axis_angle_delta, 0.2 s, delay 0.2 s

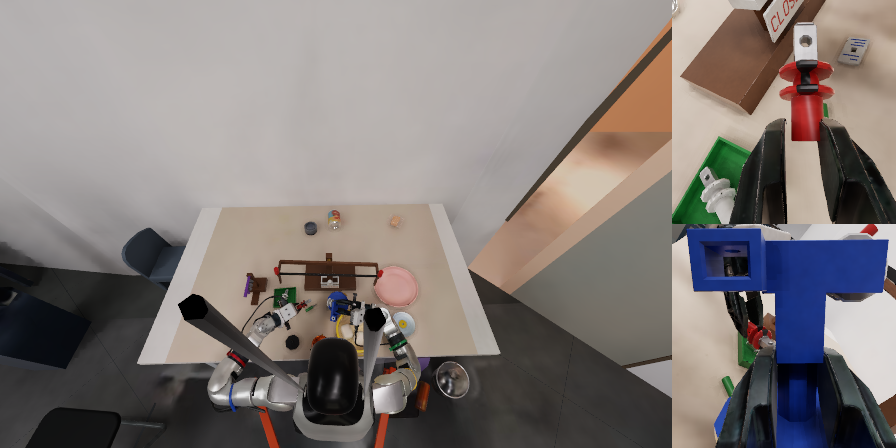R 278 15 163, 14 99 0, 74 -11 66, 20. L 295 156 89, 64 -60 -49, -77 -54 -34, 16. Camera -71 -6 1077, 63 2 -78, 3 -100 0

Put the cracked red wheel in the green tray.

right position: 0.0 0.0 0.0; rotation: 0.57 -0.82 0.05 0.1; gripper: 0.0
left position: 0.4 1.6 -1.4; rotation: -0.13 0.43 0.89 19.4; gripper: 0.0
